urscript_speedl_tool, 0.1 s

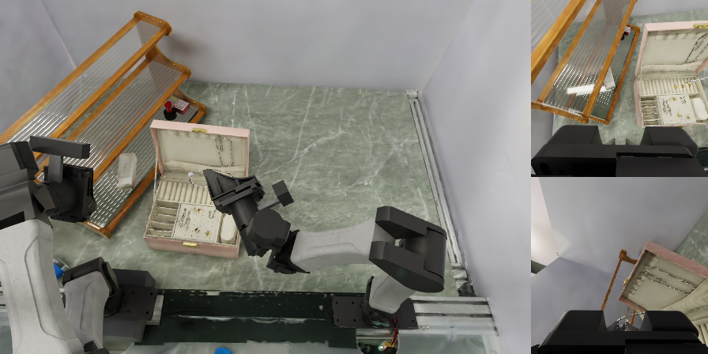R -92 680 412, -39 -13 91, 24 94 24, 12. L -326 683 332, 11 77 62, 99 -1 -17, 16. Camera 922, 4 85 52, 100 -4 0

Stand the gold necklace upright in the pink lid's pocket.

speedl(in_tool([-0.039, -0.019, 0.096, -0.01, 0.29, 0.38]), a=5) # right
rq_move(230) # right
speedl(in_tool([0.000, 0.000, 0.000, 0.00, 0.00, 0.00]), a=5) # left
rq_move(199) # left
